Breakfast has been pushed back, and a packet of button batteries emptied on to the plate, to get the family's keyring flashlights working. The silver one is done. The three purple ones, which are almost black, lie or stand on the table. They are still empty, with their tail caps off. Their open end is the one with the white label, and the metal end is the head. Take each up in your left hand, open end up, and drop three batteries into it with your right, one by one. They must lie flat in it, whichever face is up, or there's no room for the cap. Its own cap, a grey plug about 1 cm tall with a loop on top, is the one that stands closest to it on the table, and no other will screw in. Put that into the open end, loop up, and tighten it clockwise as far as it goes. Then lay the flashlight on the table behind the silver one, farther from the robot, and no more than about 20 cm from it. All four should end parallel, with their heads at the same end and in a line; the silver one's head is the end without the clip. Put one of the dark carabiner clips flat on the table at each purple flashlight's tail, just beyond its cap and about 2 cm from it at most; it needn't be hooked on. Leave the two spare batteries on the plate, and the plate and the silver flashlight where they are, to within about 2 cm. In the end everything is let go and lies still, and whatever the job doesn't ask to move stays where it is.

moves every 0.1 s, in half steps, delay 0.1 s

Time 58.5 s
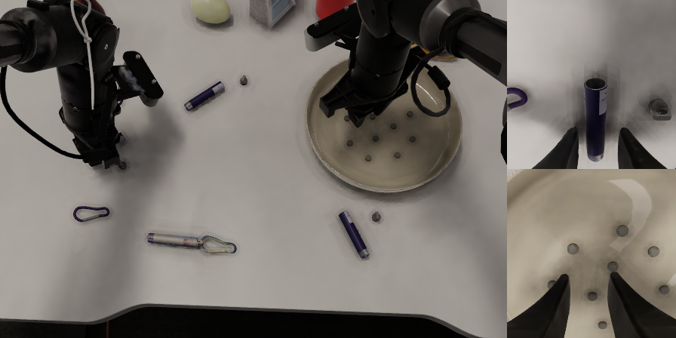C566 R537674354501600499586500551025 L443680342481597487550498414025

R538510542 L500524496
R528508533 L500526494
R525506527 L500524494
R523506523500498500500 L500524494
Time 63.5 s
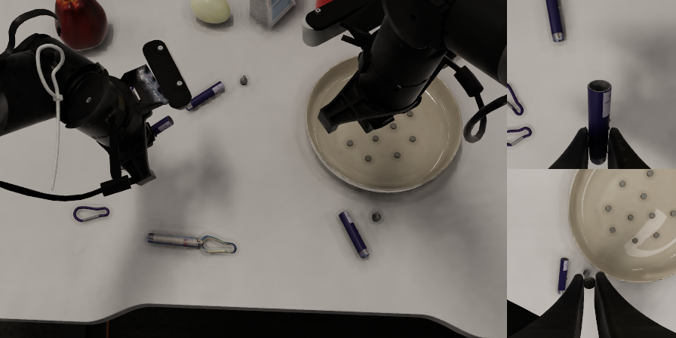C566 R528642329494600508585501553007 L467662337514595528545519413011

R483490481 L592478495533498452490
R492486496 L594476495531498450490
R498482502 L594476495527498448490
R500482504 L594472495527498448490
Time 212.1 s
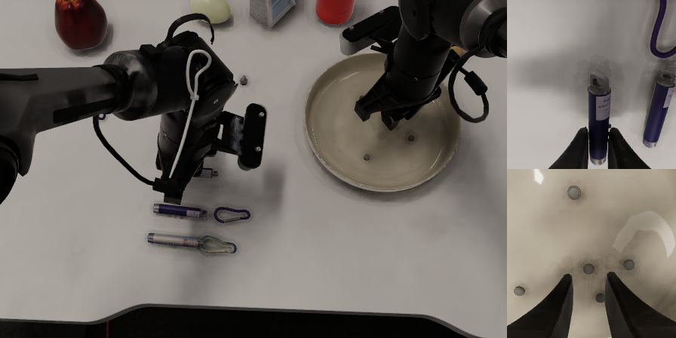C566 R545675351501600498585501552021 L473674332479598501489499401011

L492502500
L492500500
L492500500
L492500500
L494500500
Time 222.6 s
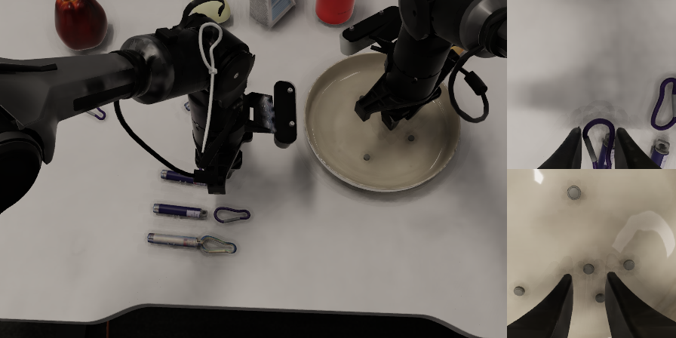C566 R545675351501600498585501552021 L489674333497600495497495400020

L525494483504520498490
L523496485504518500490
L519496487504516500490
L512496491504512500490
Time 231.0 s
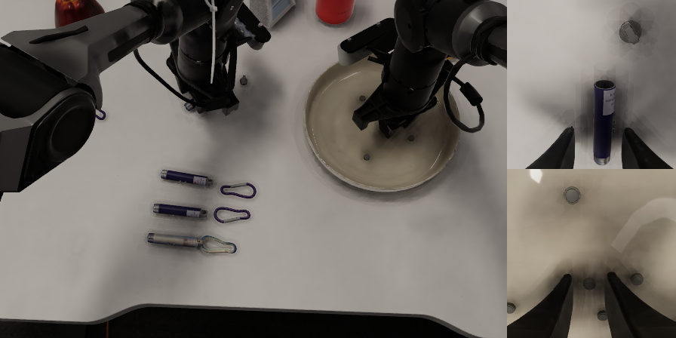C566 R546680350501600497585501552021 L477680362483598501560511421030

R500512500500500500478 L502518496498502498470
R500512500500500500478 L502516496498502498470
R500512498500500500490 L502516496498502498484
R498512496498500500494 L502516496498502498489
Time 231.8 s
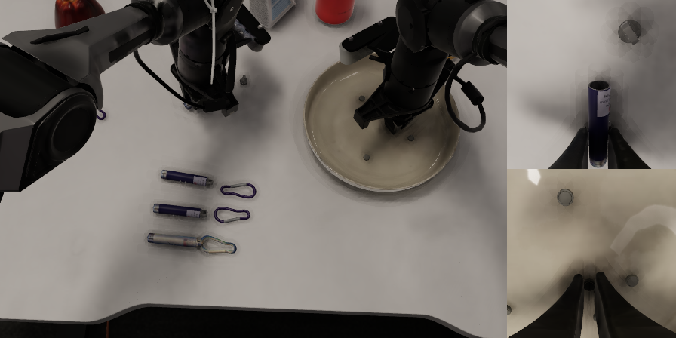C566 R546680351501600498586500552007 L477680362483599500560511420011

R489430481500502502494 L510426493515502489490
R480392471 L518390493525502481490
R472380461504502504494 L528398492529504474490
R470388456504502504494 L537426488529506472490
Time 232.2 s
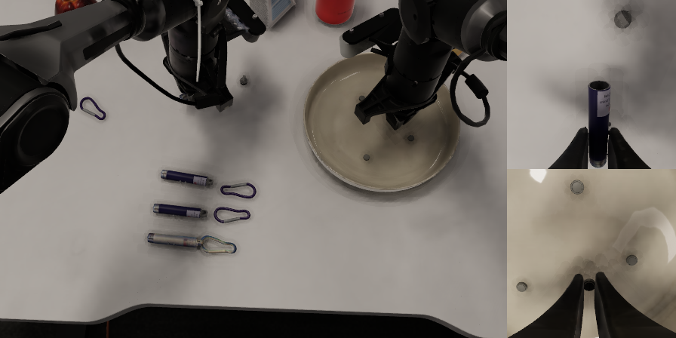C566 R544669349500600500585500552007 L478668361491599510559513421011

R471402451504502504494 L541452482525506475490
R471408449504502504494 L543468478523506473490
R471408449506502506494 L543472478522504471490
R473408451508502506494 L545474478524504469490
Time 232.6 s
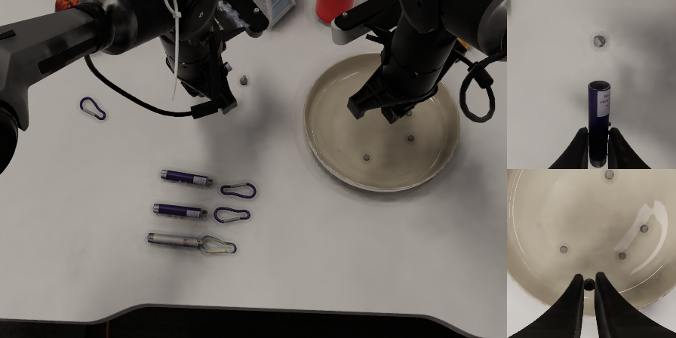C566 R539656342498600504585499552007 L483664357504598521558515420011

R469412450508502506494 L547474477524504469490
R467414446508502508494 L549476475524504467490
R469424448506502508494 L547476477522504469490
R461448446504502506494 L553476475524504465490
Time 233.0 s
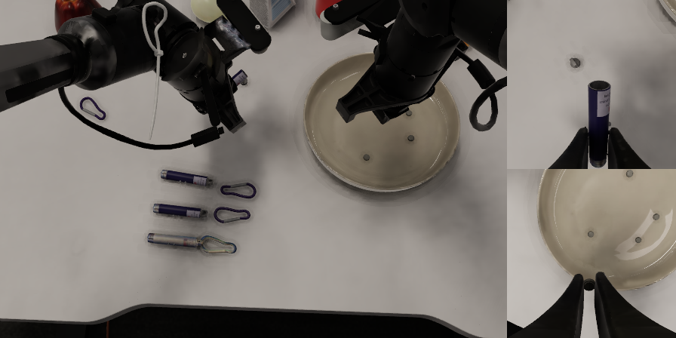C566 R534644335495599509585500553007 L489663353520593531558515420011

R453472444 L558474471528504460490
R457488450 L564472466530504454490
R468492462 L566470464529504452490
R485488479 L568466464529506450490
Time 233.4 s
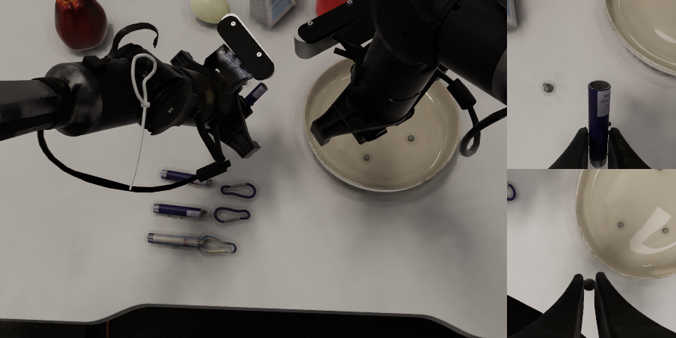C566 R527643327494600508585501552007 L497663347539582542560513421011

R493484490 L568466464529508450490
R500482498 L570464460525508449490
R502482498 L572464456525510449490
R502482498 L570466456525508449490
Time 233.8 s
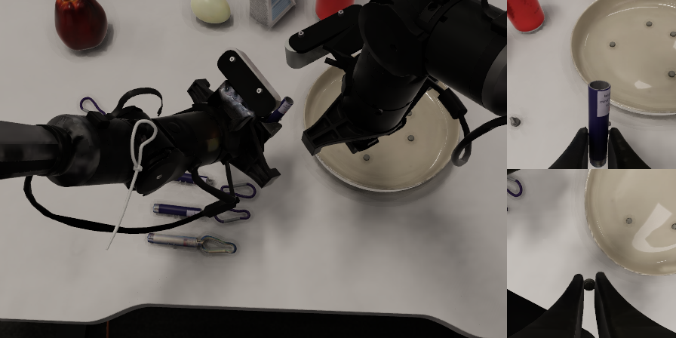C566 R526643327494600508585501552007 L506659340559562551559509420011

R500482498 L566474458521508451490
R500486498 L547480471514504465490
R500492498 L541480474512504469490
R502494498 L537482476510504471490
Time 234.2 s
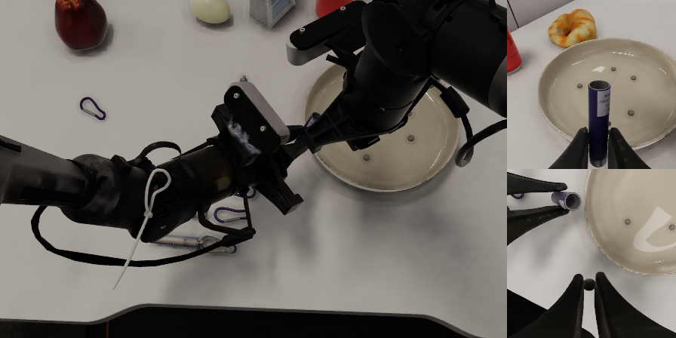C566 R526642327494599509586501552007 L514658335571545553557506418011

L537484474510504471490
L533486476509504475490
L527486481507504478490
L523488483505502482490
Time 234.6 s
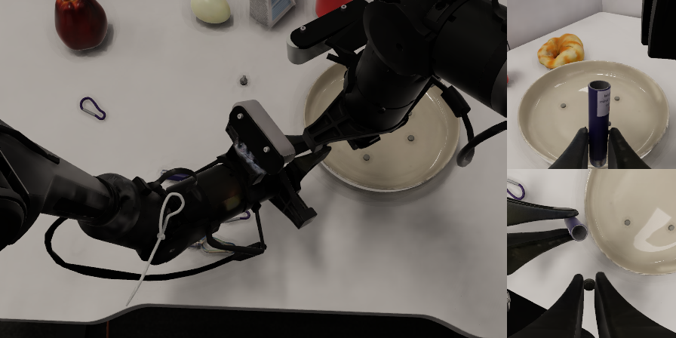C566 R526641327493599510586501552007 L519656332578532554556503417011

L521488483505502484490
L519490483505502484490
L519490485505504484490
L515490487503504486490
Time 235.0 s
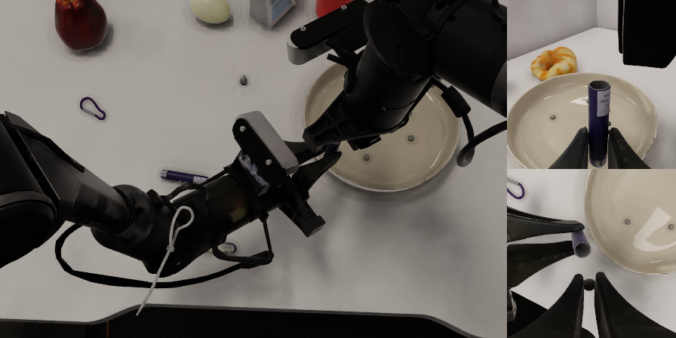C566 R526641326494599510586501552007 L522656330580524554556501417011

L511490489501502490490
L510492491502502494490
L510494491
L508494494
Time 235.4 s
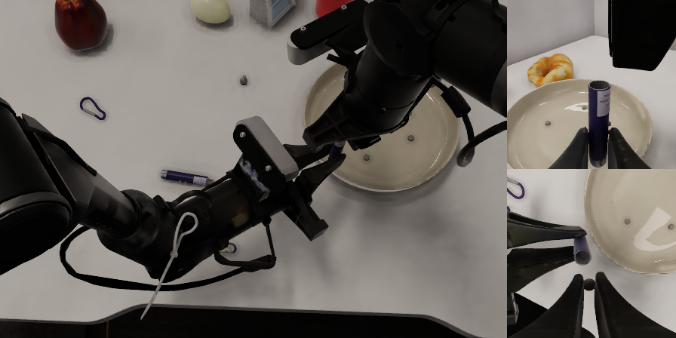C566 R526641326494599510586501552007 L523655329581522554555501417011

L506494496
L506494498
L504494498
L504496500
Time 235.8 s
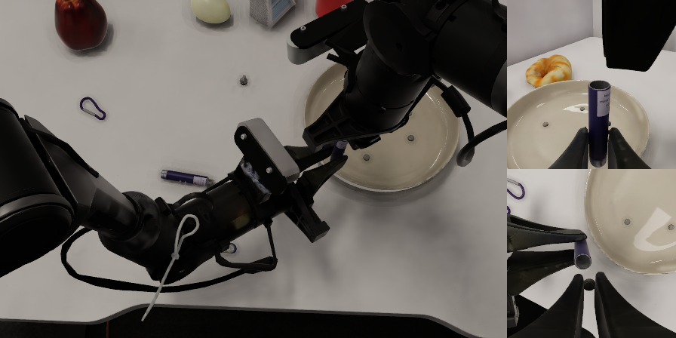C566 R526641327494599510586501552007 L523655329582521554555501416011

L502496500
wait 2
R496506504
R492510506
R490512509
R488518507
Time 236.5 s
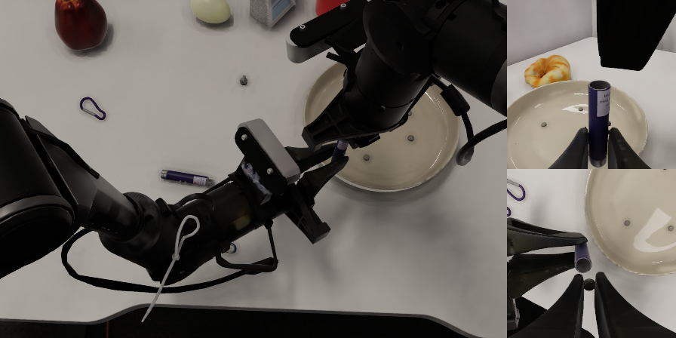C566 R525641327493599510586501552007 L523655328582521554555500416011

R488520507
R490516507
R490512507
R492508506
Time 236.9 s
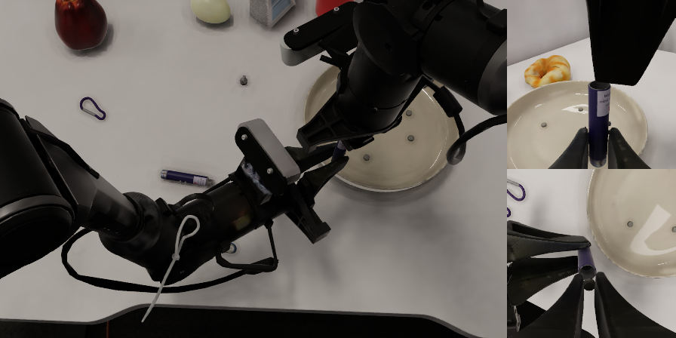C566 R525643327494599509586500552007 L523655328582521554555500416011

R494508506
R494508506
R496508506
R496506506
R498504504
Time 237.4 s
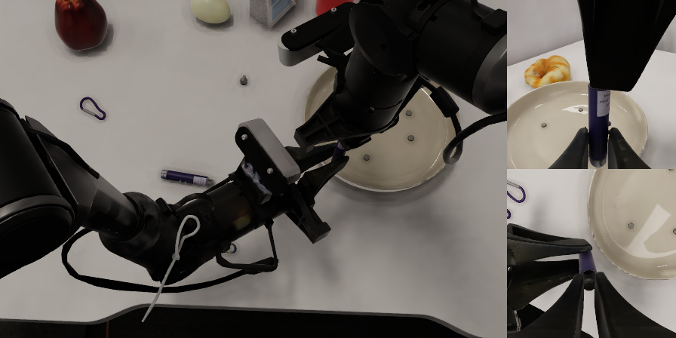C566 R524643328494599509586500552007 L523655328582521554555500416011

hold
hold
hold
hold
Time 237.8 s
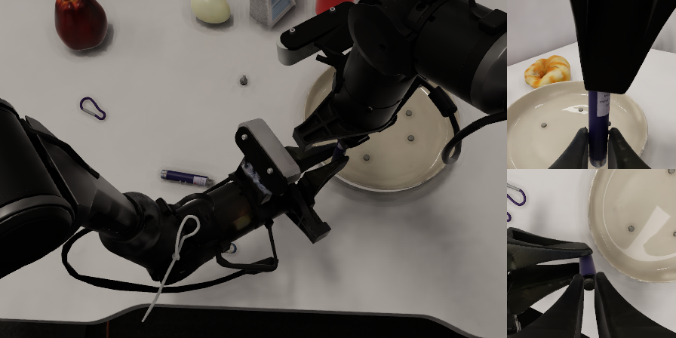C566 R524644328494599509586501552007 L523655328582521554555500416011

R500500500502500500514
R500500500502500500512
R500500498500500500509
R502502496
R502502496
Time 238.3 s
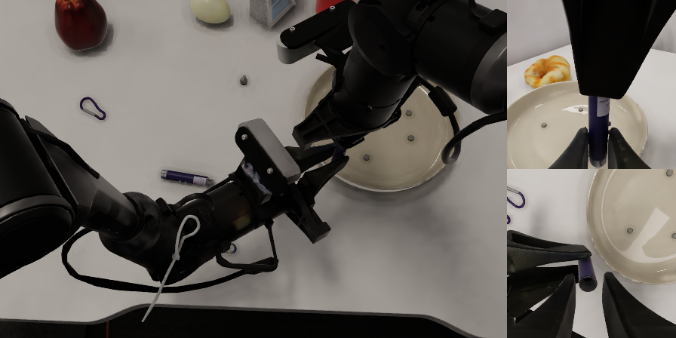C566 R524644328494599510586500552018 L523655328582521554555500416011

R502500496
R508486498
R516472499
R539478516
R558488535
R567498544498500498500
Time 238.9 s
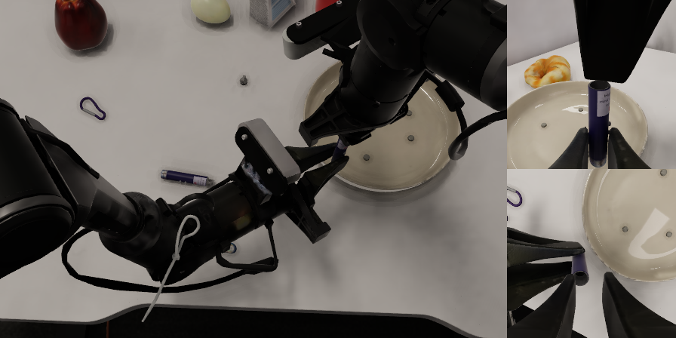C566 R528642331494599511586500552018 L523655328582521554555500416011

R560520541496500498500
R552542537492498496500
R546556532490498495500
R544566532490498495500
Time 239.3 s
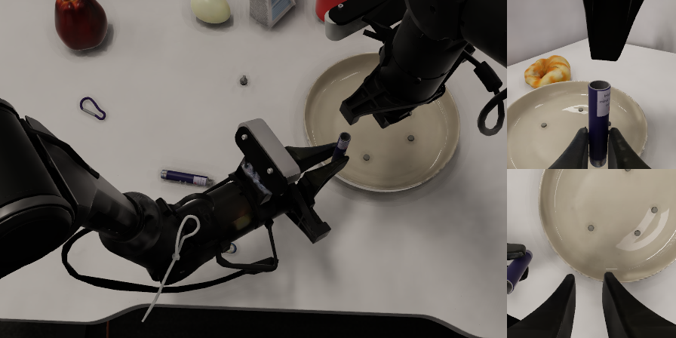C566 R538647336497600506586499552018 L523655328582521554555500416011

R540570532492500496504
R540570532492500498505
R540572530492500498505
R537568526492498498500
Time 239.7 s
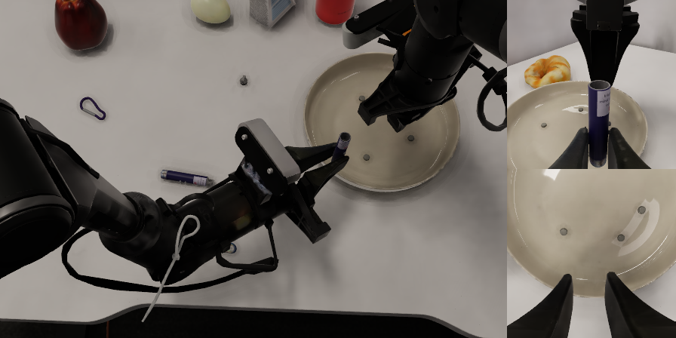C566 R545659341500600502586499552023 L523655328582521554555500416011

R531560524494498498500
R521540519
R515532517
R511528517
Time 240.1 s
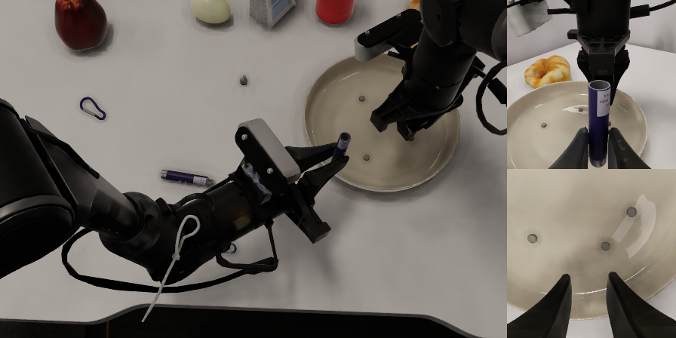C566 R549667343501600498585500552023 L523655328582521554555500416011

R511526517
R511524513500500502500
R511522509
R508516508
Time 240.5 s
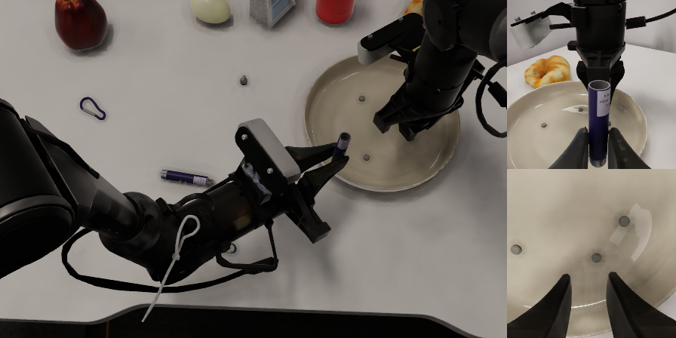C566 R550671345501600498585500552023 L523655328582521554555500416011

R506514508
R506516506
R506518506
R504516504
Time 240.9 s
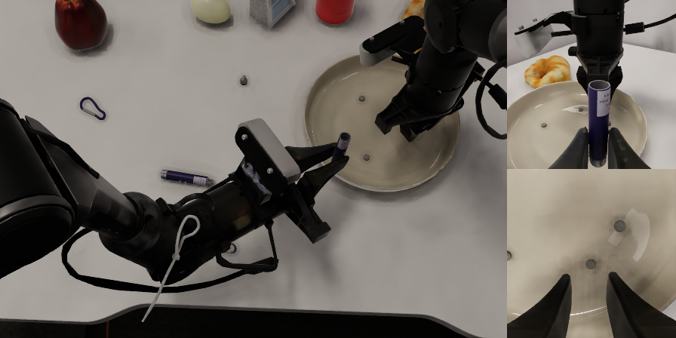C566 R551673346501600499585500553023 L523655328582521554555500416011

R504512502
R504508500
R504506500
R504504498
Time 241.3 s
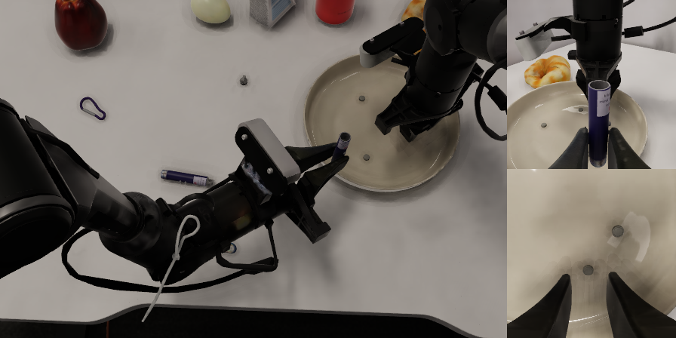C566 R551674346501600499585500553023 L523655328582521554555500416011

R502504498
R502504498
R502504498
hold
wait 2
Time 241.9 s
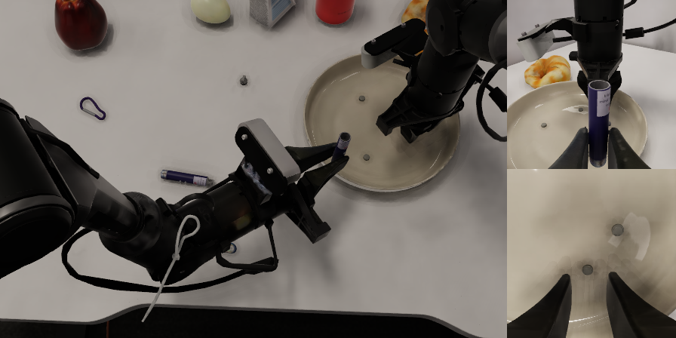C566 R551675346500600498585501552023 L523655328582521554555500416011

hold
R500518500
R500536500498500498500
R500542498
R500538498
R500520498
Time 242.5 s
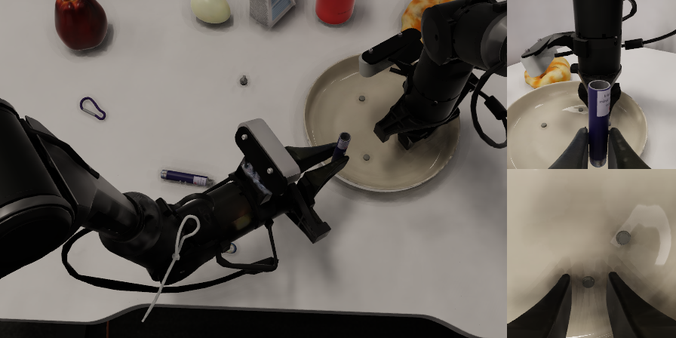C566 R552680346501600497585501552023 L523655328582521554555500416011

R498512500
R498512500502500500476
R498512500502502500476
R500512496500500500489
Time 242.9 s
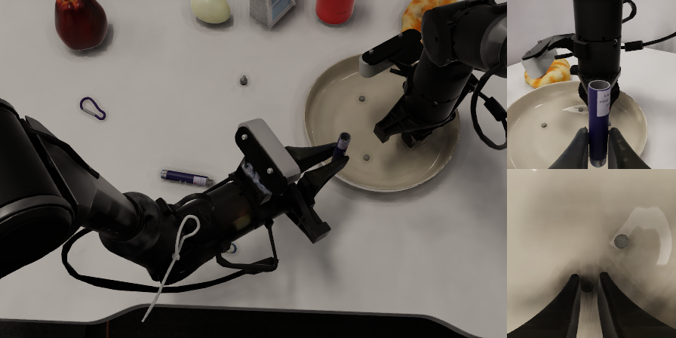C566 R552680346500600499585501552009 L523655328582521554555500416011

R500512494498500498494
R500512494498500498494
R500512494498500498494
R496490492
R493468490
R485430481
R475394473500502500494
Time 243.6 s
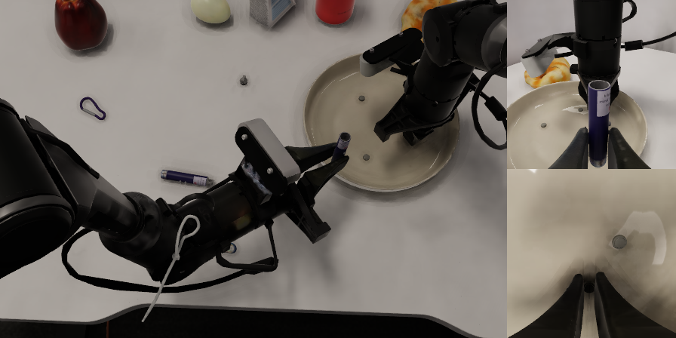C566 R551677346500600499585500552007 L523655328582521554555500416011

R462374460504502502494
R453370452508502504494
R447374447510502505494
R449380441510502505494
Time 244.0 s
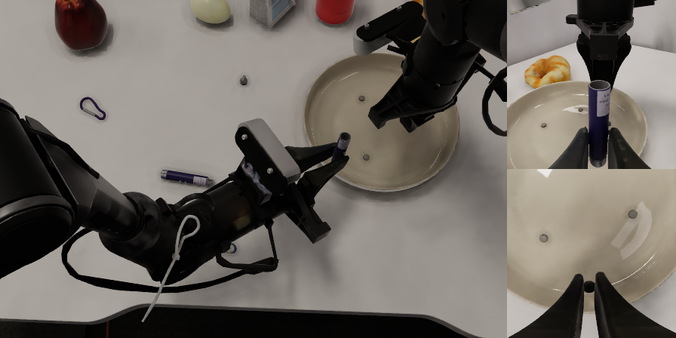C566 R544657341498600504585500552007 L523655328582521554555500416011

R445390439508502506494
R443398439508500508494
R447434449506500506494
R456464462
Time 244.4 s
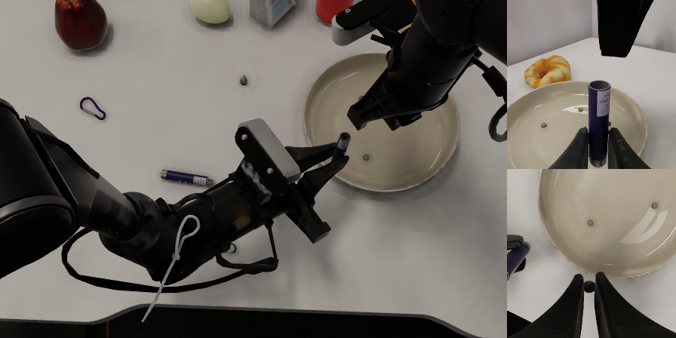C566 R535642332494599510585500553007 L523655328582521554555500416011

R465486474
R475494479
R481496483
R489496487
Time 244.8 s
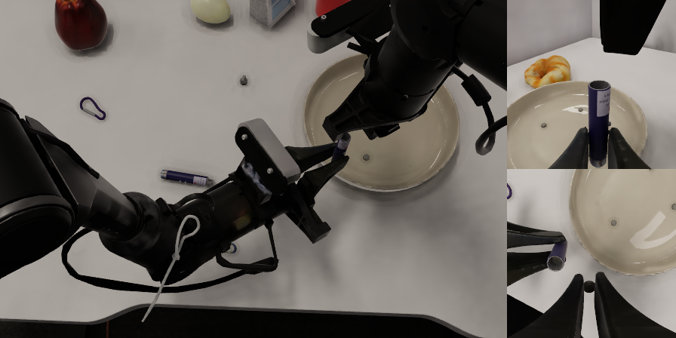C566 R530641329492599510585501553007 L523655328582521554555500416011

R491498488
R491500488
R487500489
R487500489
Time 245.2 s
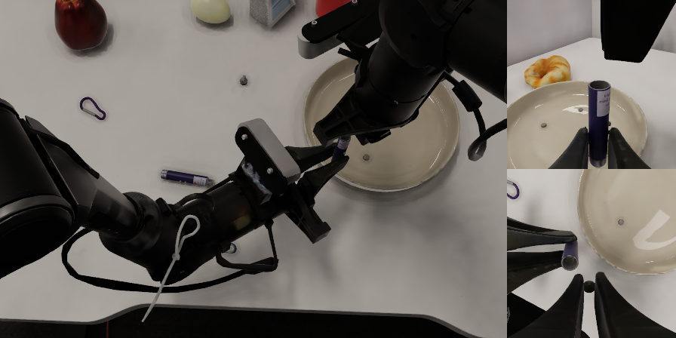C566 R528641327493599510585501552007 L523655328582521554555500416011

R494500492
R498500496
hold
hold
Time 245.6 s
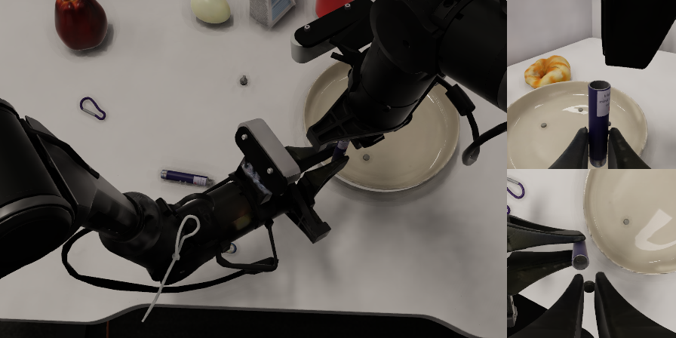C566 R527641327493599510585501552007 L523655328582521554555500416011

R496504502
R492508504
R488510507
R488504509
R487502513
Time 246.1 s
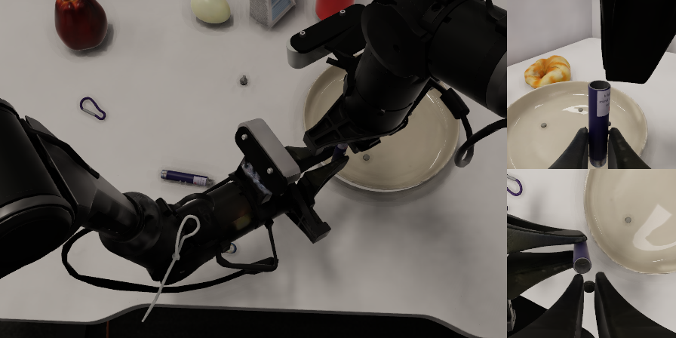C566 R526643326495600508585501552007 L523655328582521554555500416011

R483500515
R481500517
R485496515
R489496513
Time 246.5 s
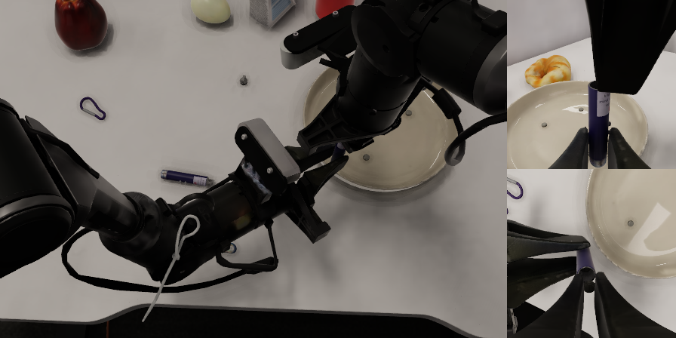C566 R525644327495600508585500552007 L523655329582521554555500417011

R493496510
R492496508
R492496508
R492496506
R496498504
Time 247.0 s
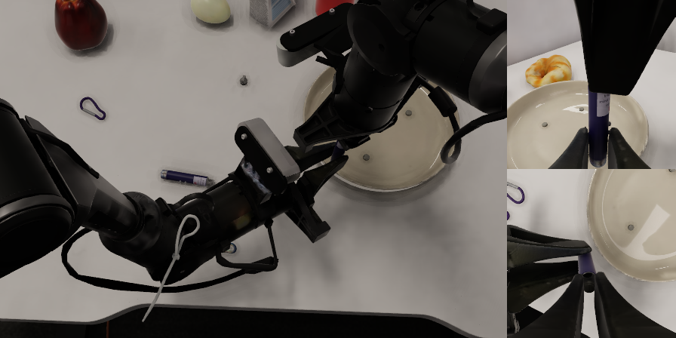C566 R524644328494599509585500552007 L523655329582521554555500417011

hold
hold
hold
hold
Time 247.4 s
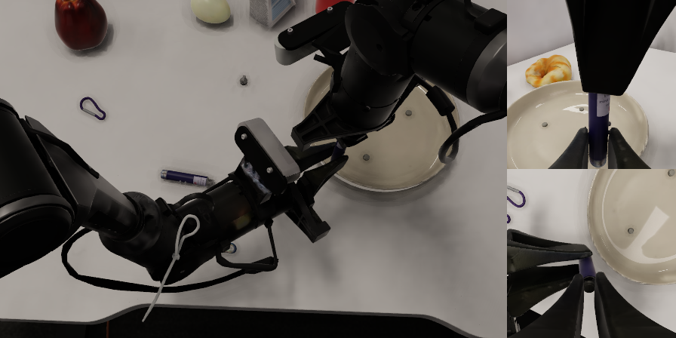C566 R524644328494599510585500552007 L523655329582521554555500417011

R500498500500502500514
R500498500500500500512
R500500500500500500509
hold
hold
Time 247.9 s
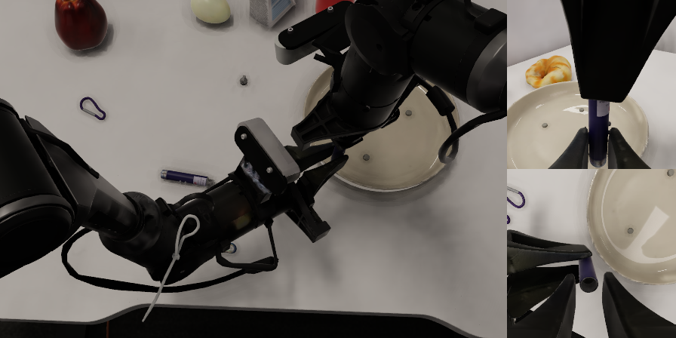C566 R524644329494599510586500552018 L523655329582521554555500417011

hold
R504484506
R509470512
R520480535
R531496554496500496500
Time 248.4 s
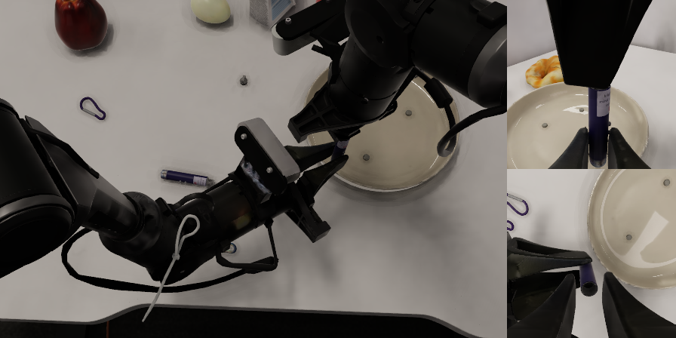C566 R523641332493599512585500552018 L523655329582521554555500417011

R538510564494502496500
R535532560490500495500
R531548554488500493500
R527558549486500493500
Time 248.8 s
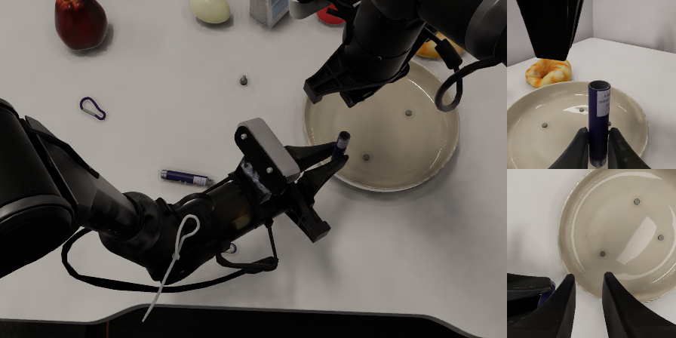C566 R528645343496599510586498552018 L523655329582521554555500417011

R525564547486500495505
R526566545486500495505
R524566543486500495500
R524566541488500497500
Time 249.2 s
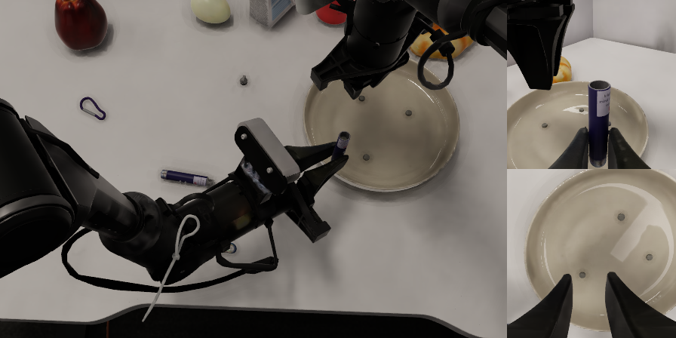C566 R531655351499600505586498552022 L523655329582521554555500417011

R522562539488500497500
R522554533490500499500
R515536521492500498500
R513530513494500500500
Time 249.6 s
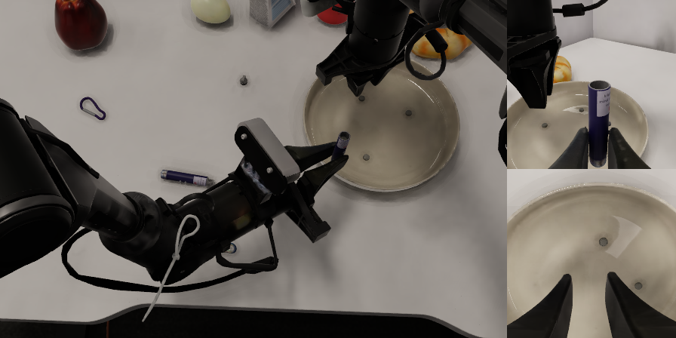C566 R534665358501600501586499552022 L523655329582521554555500417011

R511526509
R511526509
R509522510
R509518510
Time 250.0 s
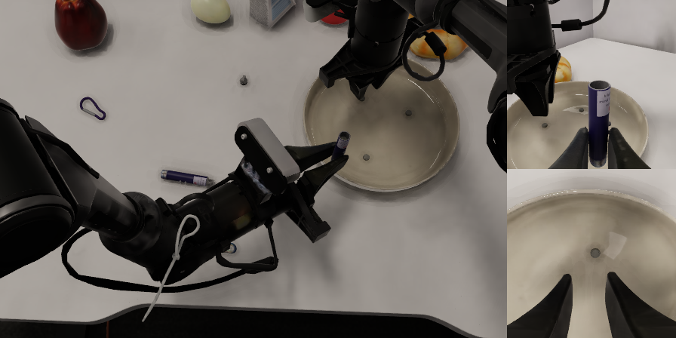C566 R535671360502600498585499552022 L523655329582521554555500417011

R504510508
R504510508
R504512508
R504514508
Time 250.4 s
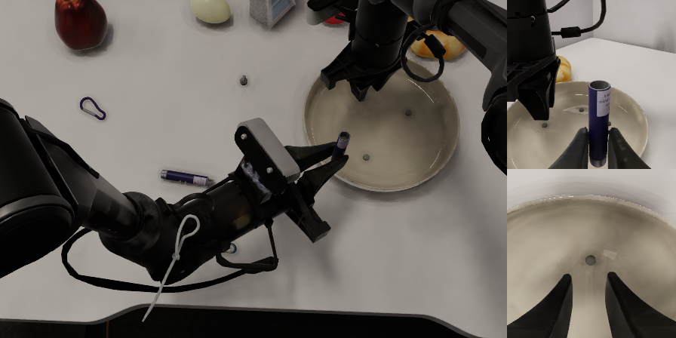C566 R536673361502600498585499552022 L523655329582521554555500417011

R504512506
R502506504
R502500504
hold
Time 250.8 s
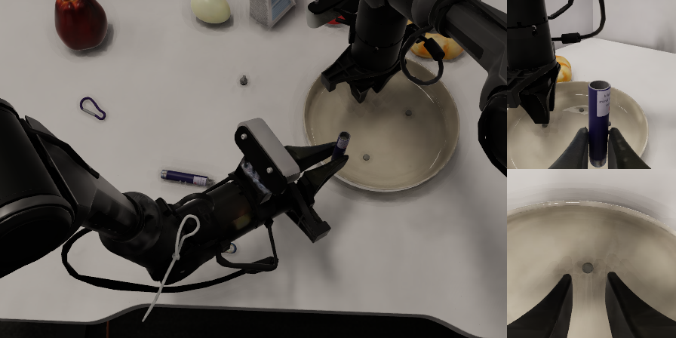C566 R536675361502600498585499552022 L523655329582521554555500417011

hold
hold
hold
hold
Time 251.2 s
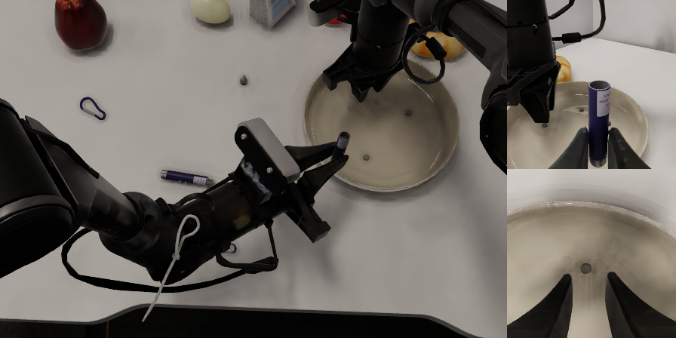C566 R536675362501600498586500552022 L523655329582521554555500417011

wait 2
R498512500
R498524500
R498534500
R500540496
R500536492
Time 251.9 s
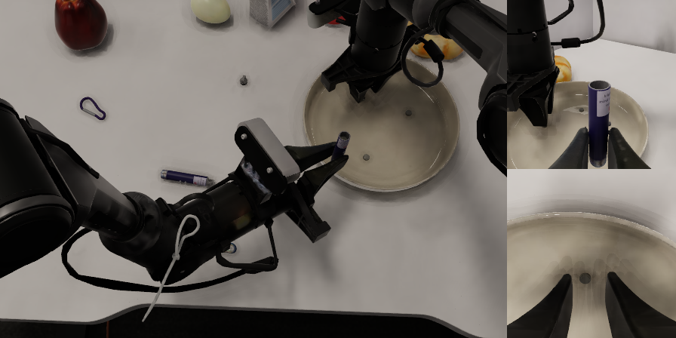C566 R536678363500600499586500552022 L523655329582521554555500417011

R501532490
R501522490
R501516490
R501516490496500498478
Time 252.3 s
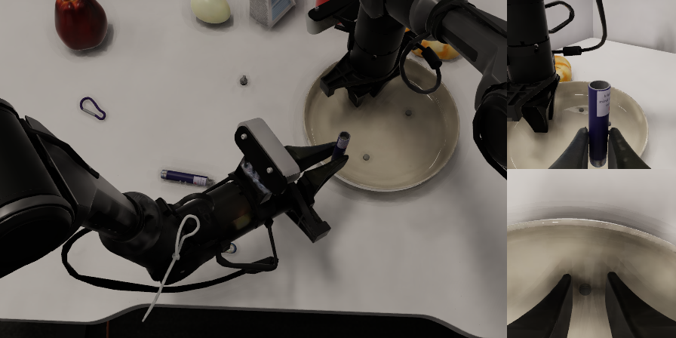C566 R536680363500600499586500552022 L523655329582521554555500417011

R501516490496500498478
R501516488496500498490
R501516488496498498494
R501516490496500498494
